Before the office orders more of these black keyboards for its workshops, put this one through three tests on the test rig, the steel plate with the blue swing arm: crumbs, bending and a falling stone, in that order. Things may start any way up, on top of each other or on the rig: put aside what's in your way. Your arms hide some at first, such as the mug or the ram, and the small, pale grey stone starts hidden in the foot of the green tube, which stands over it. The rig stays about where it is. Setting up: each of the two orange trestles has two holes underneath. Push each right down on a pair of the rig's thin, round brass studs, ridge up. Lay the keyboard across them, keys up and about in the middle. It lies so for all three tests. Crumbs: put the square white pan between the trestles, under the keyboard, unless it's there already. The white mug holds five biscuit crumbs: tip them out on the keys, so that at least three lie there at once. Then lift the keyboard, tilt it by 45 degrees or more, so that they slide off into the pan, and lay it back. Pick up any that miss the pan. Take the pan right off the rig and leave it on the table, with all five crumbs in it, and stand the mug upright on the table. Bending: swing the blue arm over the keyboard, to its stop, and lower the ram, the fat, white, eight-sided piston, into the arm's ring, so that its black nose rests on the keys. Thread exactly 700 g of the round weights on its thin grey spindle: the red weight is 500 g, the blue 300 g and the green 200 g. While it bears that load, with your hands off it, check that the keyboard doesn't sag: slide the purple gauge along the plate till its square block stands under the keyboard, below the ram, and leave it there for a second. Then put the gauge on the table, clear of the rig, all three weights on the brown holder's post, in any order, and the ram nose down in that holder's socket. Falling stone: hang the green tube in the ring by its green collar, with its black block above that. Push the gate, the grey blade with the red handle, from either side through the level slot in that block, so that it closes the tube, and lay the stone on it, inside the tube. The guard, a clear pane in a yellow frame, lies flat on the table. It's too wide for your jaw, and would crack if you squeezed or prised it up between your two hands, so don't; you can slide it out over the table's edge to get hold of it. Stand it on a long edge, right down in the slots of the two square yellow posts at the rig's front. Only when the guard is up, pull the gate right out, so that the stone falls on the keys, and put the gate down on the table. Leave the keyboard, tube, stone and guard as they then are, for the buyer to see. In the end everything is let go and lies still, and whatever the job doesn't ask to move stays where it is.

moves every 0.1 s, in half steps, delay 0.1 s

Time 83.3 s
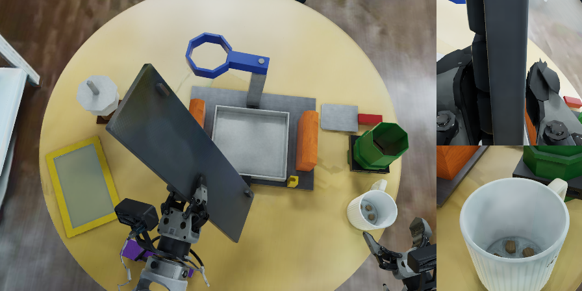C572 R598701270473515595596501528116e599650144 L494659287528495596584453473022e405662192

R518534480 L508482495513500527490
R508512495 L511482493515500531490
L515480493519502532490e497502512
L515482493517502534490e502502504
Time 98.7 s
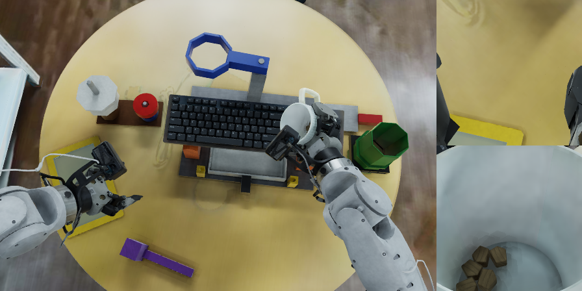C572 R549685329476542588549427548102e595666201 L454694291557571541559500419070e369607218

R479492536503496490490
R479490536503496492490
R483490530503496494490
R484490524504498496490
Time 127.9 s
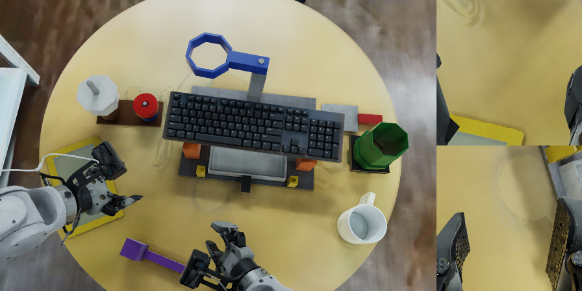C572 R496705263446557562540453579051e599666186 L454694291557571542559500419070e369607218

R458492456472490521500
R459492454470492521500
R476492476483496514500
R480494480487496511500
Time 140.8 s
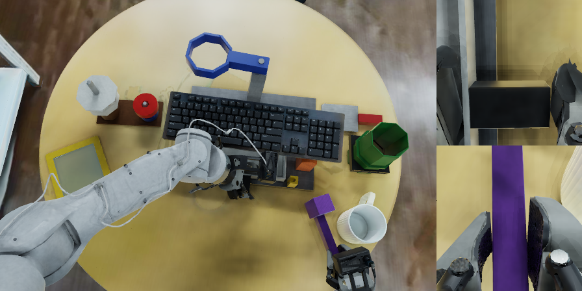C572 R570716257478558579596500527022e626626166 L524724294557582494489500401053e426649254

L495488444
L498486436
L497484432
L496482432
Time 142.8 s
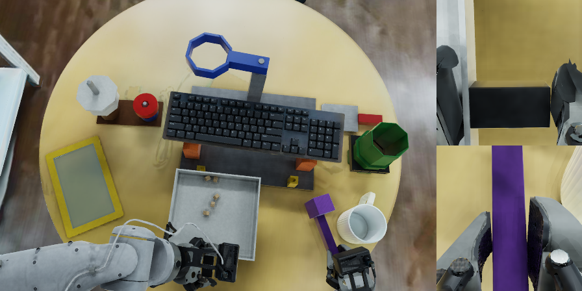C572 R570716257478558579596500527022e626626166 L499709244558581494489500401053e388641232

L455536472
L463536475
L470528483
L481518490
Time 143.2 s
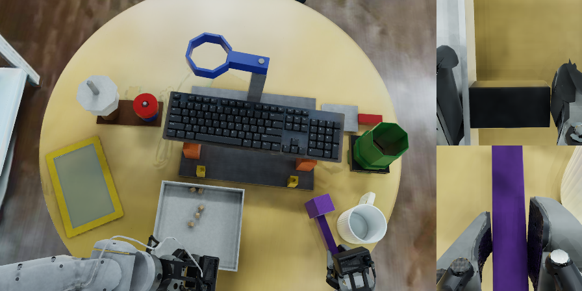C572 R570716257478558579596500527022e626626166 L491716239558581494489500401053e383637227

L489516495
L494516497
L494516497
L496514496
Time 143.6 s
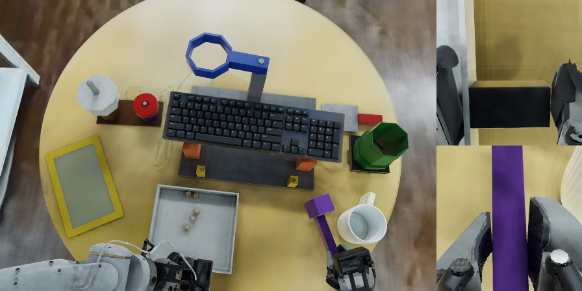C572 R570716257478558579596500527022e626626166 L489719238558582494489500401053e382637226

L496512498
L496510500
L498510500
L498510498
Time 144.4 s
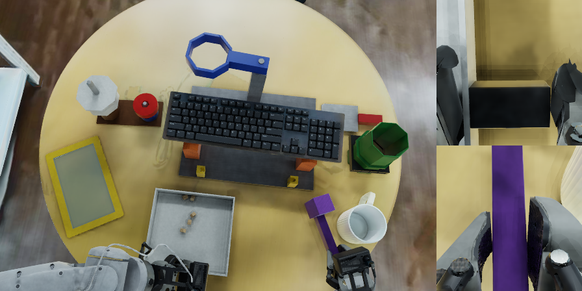C572 R570716257478558579596500527022e626626166 L487723237557582493489500401053e381637225

L504496504
L504496502
L504498502
L502498502
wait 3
L500506502
L500512502
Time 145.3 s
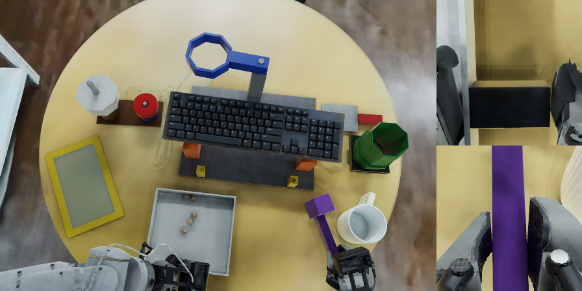C572 R570716257478558579596500527022e626626166 L487723237558581494489500401053e382637225

L500512500
L500512496
L500514496
L500514496
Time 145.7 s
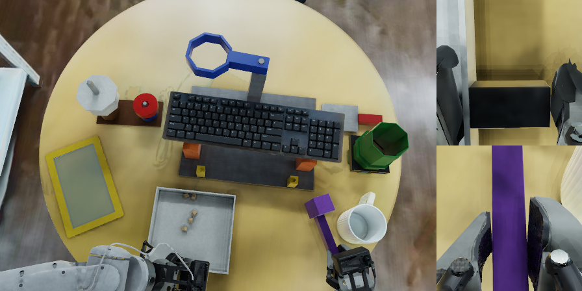C572 R570716257478558579596500527022e626626166 L488725238558581494489501401053e382638225

L500508496
L499504494
L499502494
L499502494
L500502496
L500502496
L500502496
L500502496
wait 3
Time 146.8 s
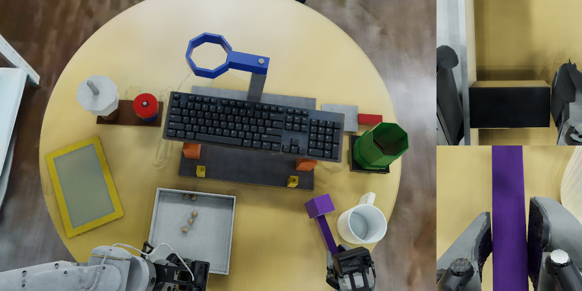C572 R570716257478558579596500527022e626626166 L488726238558581494489501401053e383639225

hold
L500500500500500500520
L500500500500500500520
L500500500500500500517
hold
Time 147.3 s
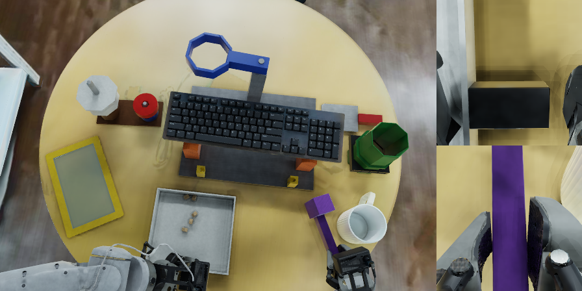C572 R570716257478558579596500527022e626626166 L488726238558581494489500401071e382638225

hold
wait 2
L496460502
L492420505
L498408540502492500500
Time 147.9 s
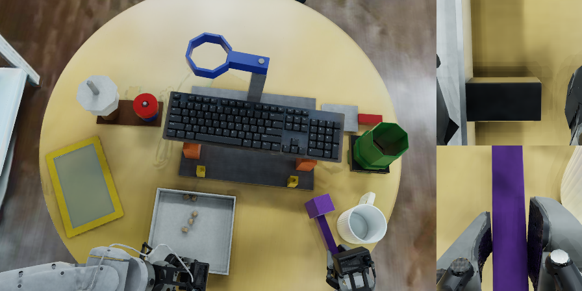C572 R570716257478558579596500527022e626626166 L487722237558581493489499401071e381637225

L503418570502482500500
L504442584504478500490
L506462580504480500490
L505470578504480500494
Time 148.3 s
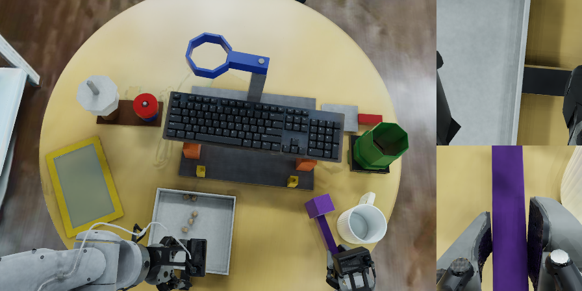C572 R570716257478558579596500527022e626626166 L487708248558581500501499400065e379631227

L505480554504486500500
L505480554502486500493
L506478564500482498493
L506472580504480498500
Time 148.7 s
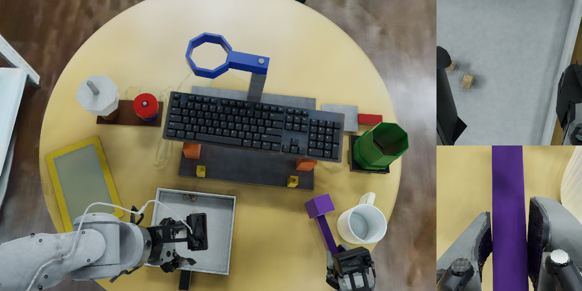C572 R570716257478558579596500527022e626626166 L488704259558581506512499401058e380632229

L503482554502486500500
L505480554502486500494e513514507
L506476564502482500494
L507472576502480498500
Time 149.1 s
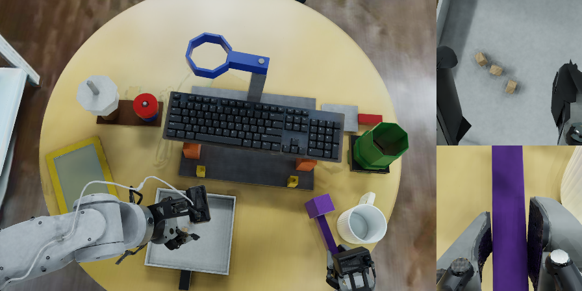C572 R570716257478558579596500527022e626626166 L490699273557581515525500403051e383634232

L505482552502486500500
L505480556502486500493
L506476564500482500493
L505470578502478498495
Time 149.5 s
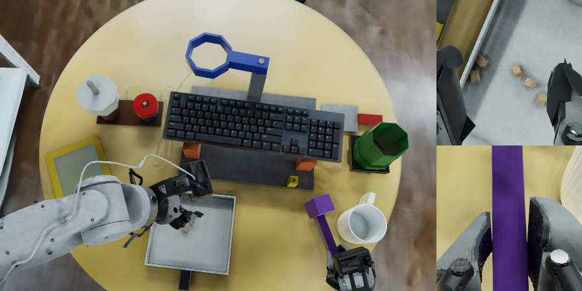C572 R570716257478558579596500527022e626626166 L491696284555581521536500407044e386636235

L505478552502486498500
L505480552502486500493
L506478564500482500494
L507470578502480498500
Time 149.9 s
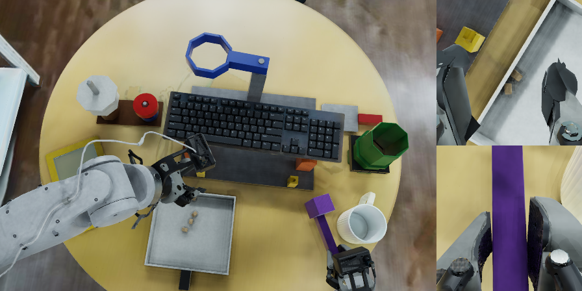C572 R570716257478558579596500527022e626626166 L492692296552581527546500411038e390638239

L505478554502486498500
L505478552502486500493
L504478562500482500493
L507470576502480498495e539514526
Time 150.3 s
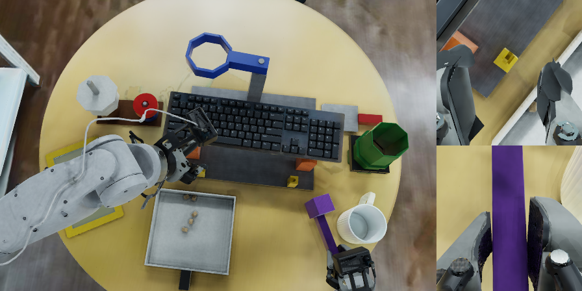C572 R570716257478558579596500527022e626626166 L492689305550581533554500416034e394639243

L505478552502486498500e528512517
L505478552502486498493
L504476564500482500494
L505470576502478500500
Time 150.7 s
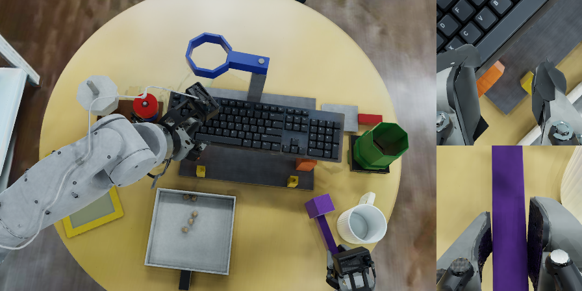C572 R570716257478558579596500527022e626626166 L494684319545580539565500424026e401641248

L505476552502486500500
L505478550500486500493
L504476564500482500493
L507470576502480498495
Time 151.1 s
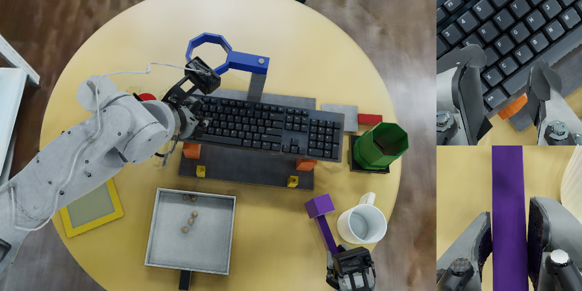C572 R570716257478558579596500527022e626626166 L495680330540580544573500432020e407640253

L503478552502486498500
L503478550502486500493
L504476562500482500494
L507470574502478498500
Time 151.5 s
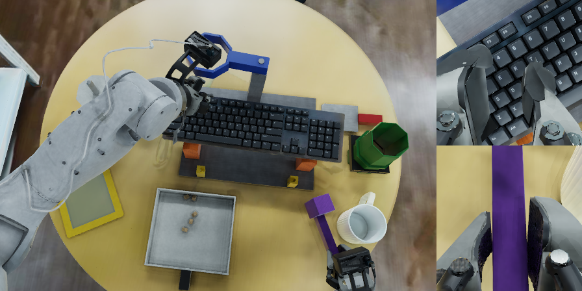C572 R570716257478558579596500527022e626626166 L495677340536580548580500439016e413639258

L503478550502486500500
L503478550500486500495
L504476562500482500495
L507472570502480498500
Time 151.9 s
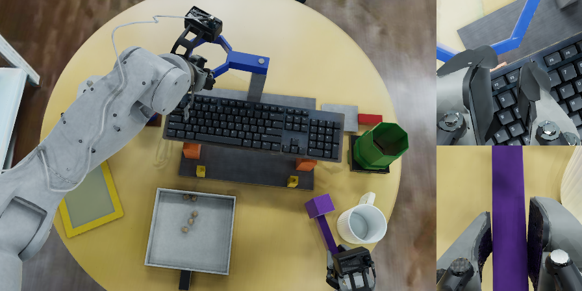C572 R570716257478558579596500527022e626626166 L496673351531580552586500449010e421636263

L505478550502486498500
L502482542500488500493
L502482540500488500493
L504480538502490500500
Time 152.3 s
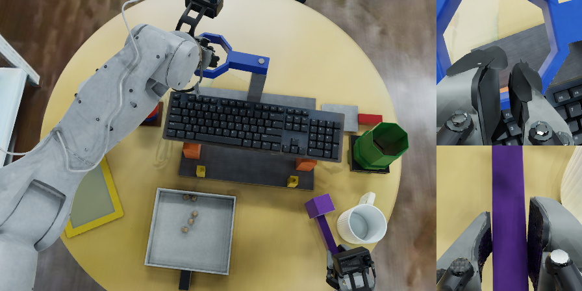C572 R570716257478558579596500527022e626626166 L497670361526579555591500458001e430631267

L501484530502492500500
L500488524500492500500
L500490520500494500500
L502490518500494498500
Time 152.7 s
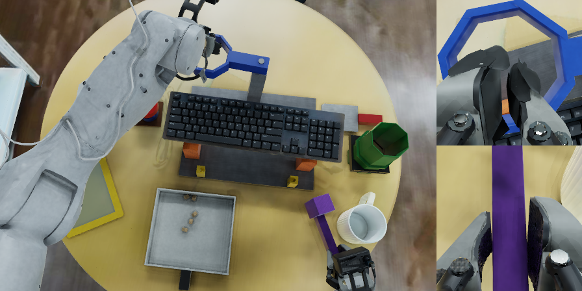C572 R570716257478558579596500527022e626626166 L498668367522579557593500463000e435628269

L500490516
L502490516502496500500
L502490516502496500500
L503492512
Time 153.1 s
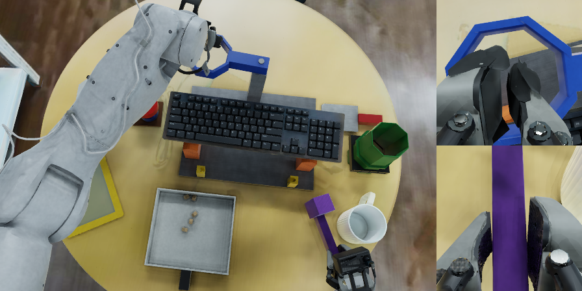C572 R570716257478558579596500527022e626626166 L498667369521579558594500466000e438626270

L501494506
L500496502
hold
hold
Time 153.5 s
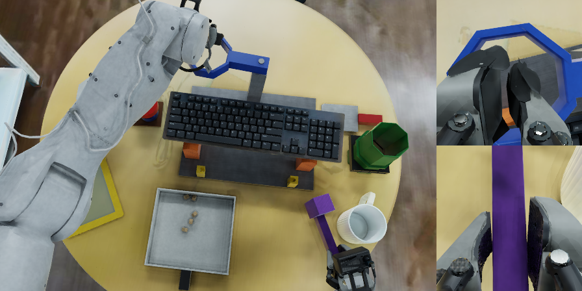C572 R570716257478558579596500527022e626626166 L498666370521579558594500466000e439626270

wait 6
L498530502
L498560502
L498560496
L499560488
L500566484
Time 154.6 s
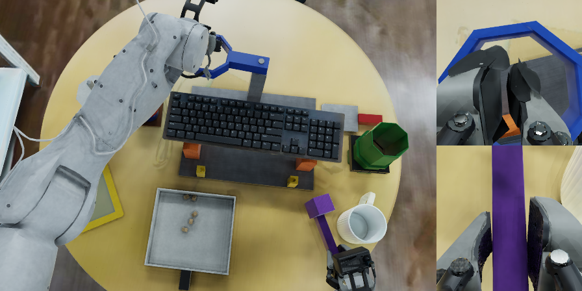C572 R570716257478558579596500527022e626626166 L498675371521578559594500467000e439629269

L500556484
L500528462498506502500
L502508440500510500500
L499510450498508500500
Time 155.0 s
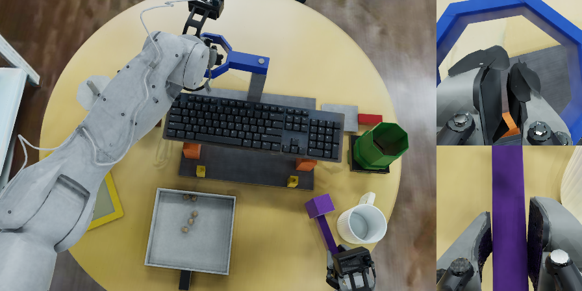C572 R570716257478558579596500527022e626626166 L498680366523578558593500464000e436633267

L503514447496508502500
L509518431496510502500
L509520443496508502500
L515522444494508503500
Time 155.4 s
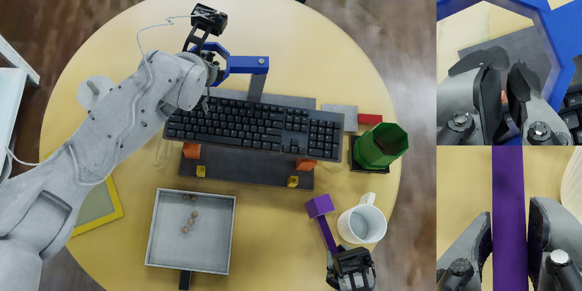C572 R570716257478558579596500527022e626626166 L500679355527577558591500458000e428638263

L524520433494510503500
L519520446494508503500
L527520447494508503500
L539520442494510503500e507522487
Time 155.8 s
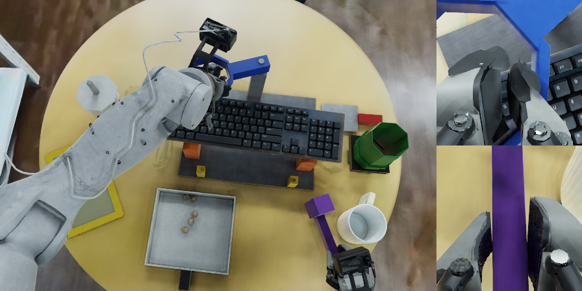C572 R570716257478558579596500527022e626626166 L504679347529577557589501454000e427640261

L533520449494510501500e507520487
L544520452494510499500
L554516451496512500500
L548518455494512503500
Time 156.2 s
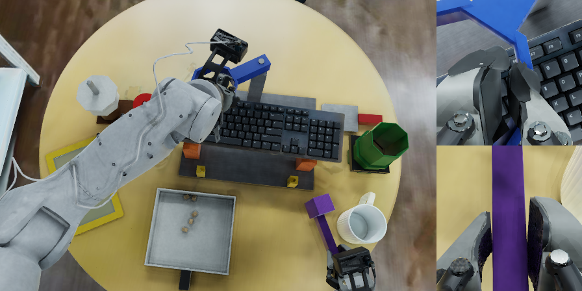C572 R570716257478558579596500527022e626626166 L510680342531577555587501450000e428642260

L552518461494510501500
L553514467496510500500
L559510466498512500500
L540506476498508500500
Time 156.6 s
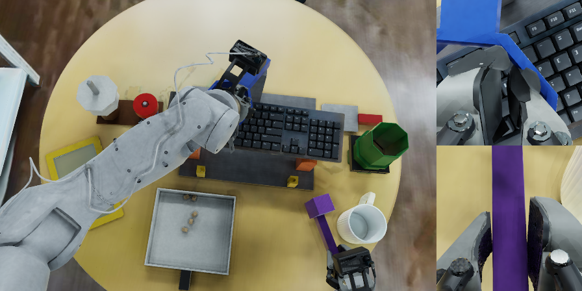C572 R570716257478558579596500527022e626626166 L520682335534579552583500445000e432643261

L531502487
L533502489
L535502489
L529502491
